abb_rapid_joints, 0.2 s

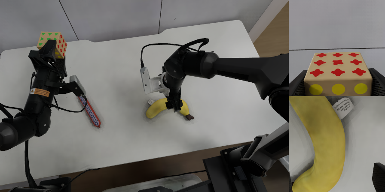R joints 35 101 -59 -3 50 -53, 254 -121 95, 0 1 -100, 100 2 0, 81. L joints -13 86 -24 0 -60 91, 389 205 268, 97 -25 0, 0 0 -100, 55. Camera 13 10 711, 38 -7 -92, -18 -98 0
T_ROB_R: MoveAbsJ [35.2,101.3,-58.8,-2.5,49.6,-53.4], vmax, fine, tool0;
T_ROB_R: g_MoveTo 81.0;
T_ROB_L: MoveAbsJ [-13.2,86.2,-24.0,0.3,-60.0,91.0], vmax, fine, tool0;
T_ROB_L: g_MoveTo 55.4;

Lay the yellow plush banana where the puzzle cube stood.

T_ROB_R: MoveAbsJ [35.0,101.4,-58.6,-2.7,50.7,-53.4], vmax, fine, tool0;
T_ROB_R: g_MoveTo 82.2;
T_ROB_L: MoveAbsJ [-12.9,86.0,-24.5,1.1,-59.5,90.8], vmax, fine, tool0;
T_ROB_L: g_MoveTo 15.0;
